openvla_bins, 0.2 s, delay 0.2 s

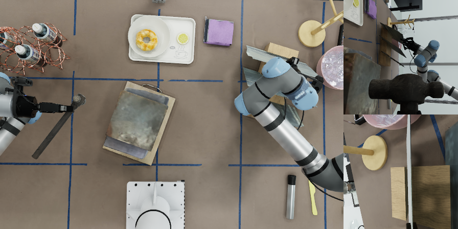R 467 -201 1146, 12 -49 86, -26 82 51, 5. L -354 -19 958, 98 5 20, 20 -2 -98, 22. Camera 1300, 2 -4 -100

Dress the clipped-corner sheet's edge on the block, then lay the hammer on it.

124 142 106 127 128 128 122 128 128 128 128 128 128 0
